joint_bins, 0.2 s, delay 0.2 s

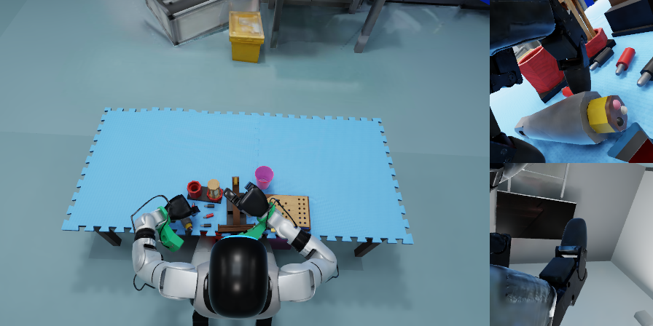R joints -23 -40 47 -20 -67 4 -30, 289 19 221, 72 48 -50, -5 76 65, 59, tips 2 50 128, -1 120 121, -42 46 51. L joints -18 41 -8 37 96 -55 34, 286 210 21, 16 5 -99, -35 94 -1, 58, tips -9 -53 130, -10 -120 126, -46 -48 60. Camera -132 -2 1105, 52 -1 -85, 1 -100 2

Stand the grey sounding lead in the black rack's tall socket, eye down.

128 128 128 128 128 128 128 175 128 128 128 128 128 128 128 128 128 130 128 129 126 127 129 126 46 129 123 128 129 131 128 128 128 128
